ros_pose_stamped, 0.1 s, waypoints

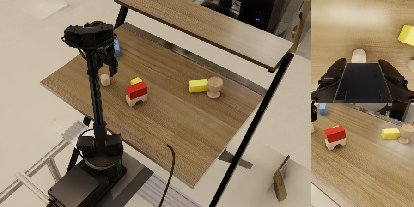R 258 236 67, 0 1 -100, 4 -100 -1, 50. Camera -286 -401 824, 52 41 -75, 61 -79 -1
pose: {position: {x: 0.2581, y: 0.2358, z: 0.0673}, orientation: {x: -1.000, y: -0.018, z: 0.000, w: 0.003}}
gripper: {position: 0.0499}

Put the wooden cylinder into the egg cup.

pose: {position: {x: 0.2577, y: 0.2445, z: 0.0578}, orientation: {x: -0.999, y: -0.050, z: 0.003, w: 0.000}}
gripper: {position: 0.0504}
